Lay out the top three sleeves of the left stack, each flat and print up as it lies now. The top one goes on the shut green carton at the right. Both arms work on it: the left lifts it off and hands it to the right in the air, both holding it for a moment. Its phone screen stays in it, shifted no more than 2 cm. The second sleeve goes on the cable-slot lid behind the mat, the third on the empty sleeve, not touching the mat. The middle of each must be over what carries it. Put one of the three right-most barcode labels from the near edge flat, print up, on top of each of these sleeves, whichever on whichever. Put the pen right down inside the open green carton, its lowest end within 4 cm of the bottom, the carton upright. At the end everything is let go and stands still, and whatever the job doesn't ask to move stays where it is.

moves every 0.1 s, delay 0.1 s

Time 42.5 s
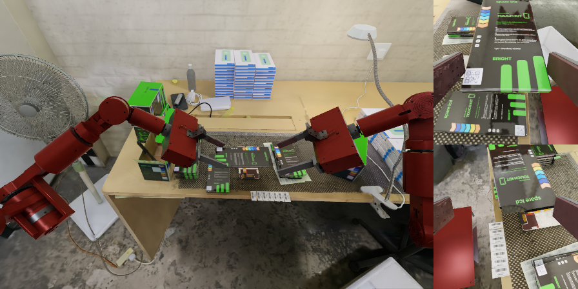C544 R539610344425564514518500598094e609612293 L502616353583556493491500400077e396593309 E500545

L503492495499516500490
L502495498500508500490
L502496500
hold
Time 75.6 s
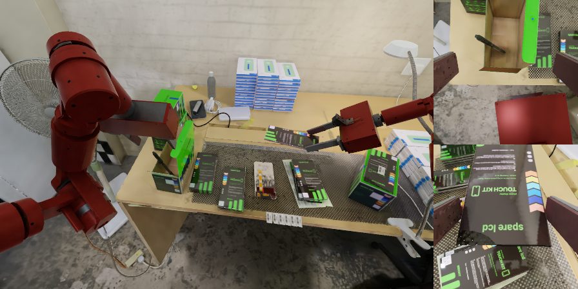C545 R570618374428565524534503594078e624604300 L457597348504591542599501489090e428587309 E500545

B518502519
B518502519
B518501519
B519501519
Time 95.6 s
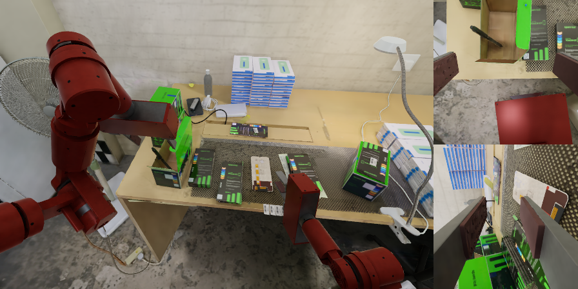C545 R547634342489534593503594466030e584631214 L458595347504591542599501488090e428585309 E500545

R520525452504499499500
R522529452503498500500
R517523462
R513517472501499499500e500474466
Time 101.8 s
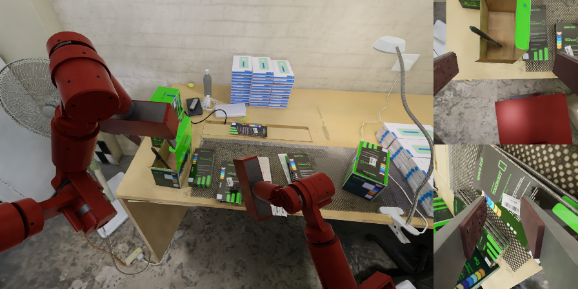C545 R512644352474571565526570434030e567628260 L458595347504591542599501488090e428585309 E500545

R513481478
R516469475
R527466486
R536467498e521494530
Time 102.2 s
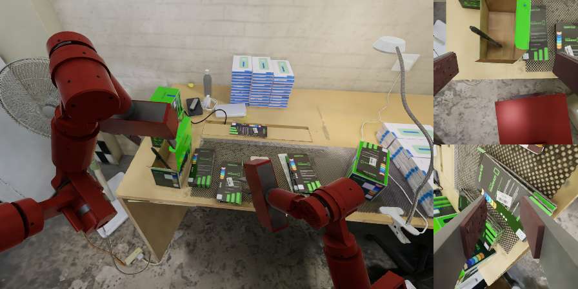C545 R519634342473571565527570434030e571629262 L458595347504591542599501488090e428585309 E500545

R530475502e523494530
R522482503
R510491501
R502497501
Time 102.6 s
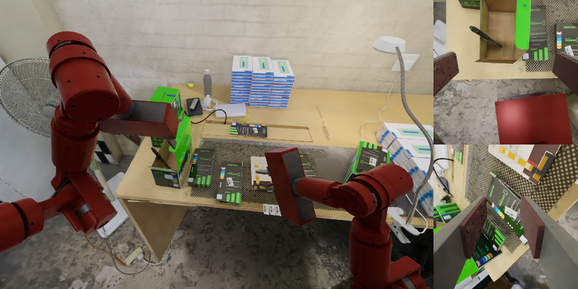C545 R531624343474571565526570434030e577627271 L458595347504591542599501488090e428585309 E500545

R500499500
hold
hold
hold
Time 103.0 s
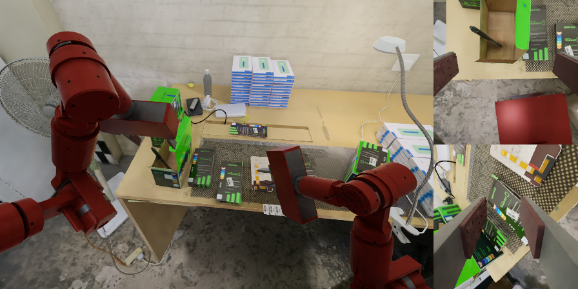C545 R531624343474571565526570434030e577627271 L458595347504591542599501488090e428585309 E500545

hold
hold
hold
hold
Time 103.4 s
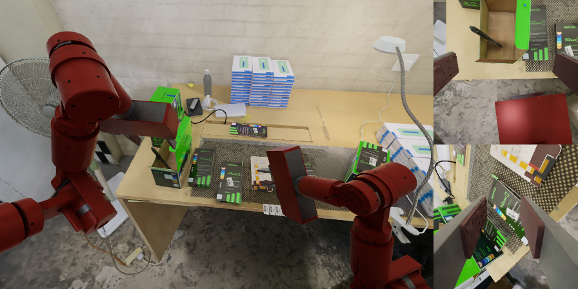C545 R531624343474571565526570434030e577627271 L458595347504591542599501488090e428585309 E500545

hold
hold
hold
hold
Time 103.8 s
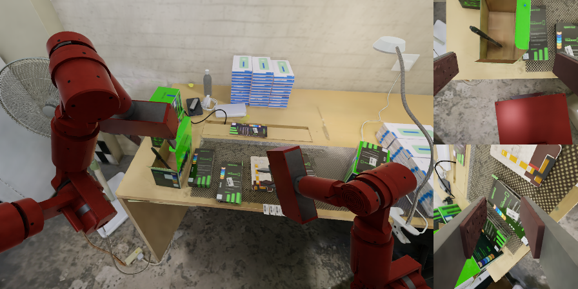C545 R531624343474571565526570434030e577627271 L458595347504591542599501488090e428585309 E500545

done
